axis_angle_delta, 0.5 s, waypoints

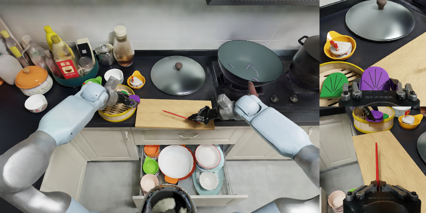R 512 -131 67, 24 69 -68, 95 -33 0, 6. L 611 152 88, 50 -40 -77, -62 -79 0, 62. Camera 2 18 891, 58 0 -82, 0 -100 0

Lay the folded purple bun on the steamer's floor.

right position: 1.5 6.3 -0.5; rotation: -0.01 0.00 1.00 8.8; gripper: 0.0
left position: 0.2 7.3 0.1; rotation: -0.05 -1.00 0.02 0.3; gripper: 2.1
